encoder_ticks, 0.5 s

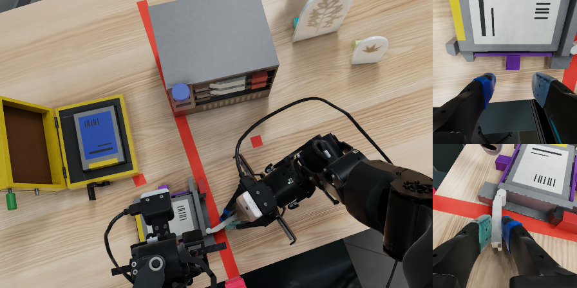R joints 28 16 -71 22 -31 32 66, 173 -33 17, -18 87 -47, 98 21 1, 8. L joints 5 -15 38 97 -11 32 78, 153 63 41, 6 -2 -100, -12 -99 1, 38. Camera 137 -2 817, 21 -8 -98, -35 -94 0
2361,2230,1242,2298,1699,2409,2796,8,2107,1881,2479,3152,1921,2413,2937,38

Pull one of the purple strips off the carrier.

2361,2230,1242,2298,1699,2409,2796,0,2125,1927,2437,3065,1929,2359,2861,0
